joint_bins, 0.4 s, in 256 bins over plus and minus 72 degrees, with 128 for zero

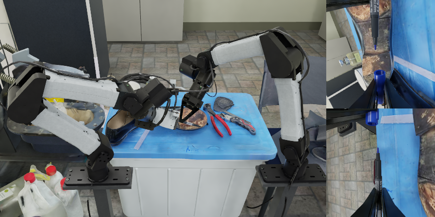R joints 47 110 81 -57 -40 -30, 180 34 105, -42 49 -77, 86 -7 -51, 8. L joints -68 53 29 -31 -37 55, 181 136 120, 74 -19 -65, -60 26 -76, 12. Camera -613 120 702, 82 -2 -57, -2 -100 0

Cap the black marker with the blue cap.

128 128 128 128 128 128 0 125 137 131 131 126 126 0
